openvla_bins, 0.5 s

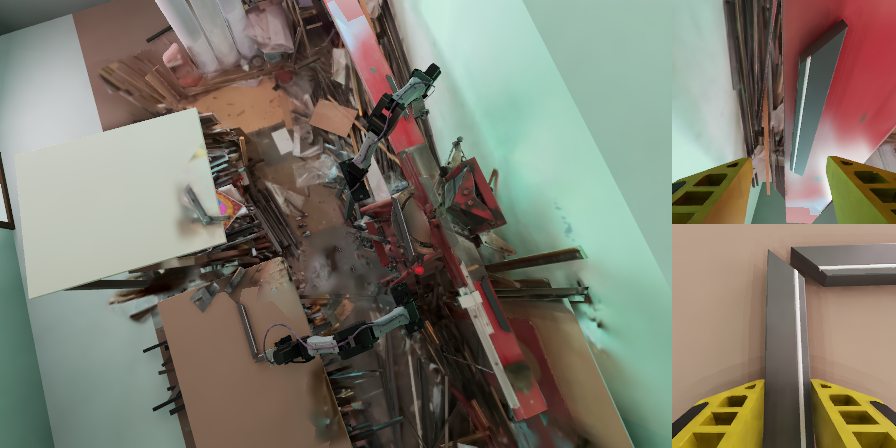R -255 557 1374, -61 36 71, -34 -92 17, 27. L 338 -575 1430, 0 -18 98, -92 39 7, 47. Camera 1397, 0 -18 -98

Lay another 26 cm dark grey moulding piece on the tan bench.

128 128 128 128 127 128 0 128 128 128 129 128 128 126
